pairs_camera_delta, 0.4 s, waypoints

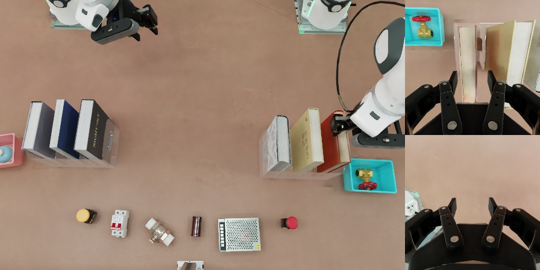R -166 -300 879, 39 18 90, -92 17 36, 59. L 399 -7 827, -2 34 94, -100 -4 -1, 52. Camera 1045, 0 -31 -95

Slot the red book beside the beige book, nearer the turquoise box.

R: position x=+0 y=+0 z=+0 grip=+1 | L: position x=+8 y=-77 z=+3 rotation rx=+1.0 ry=+1.4 rz=-0.8 grip=-1
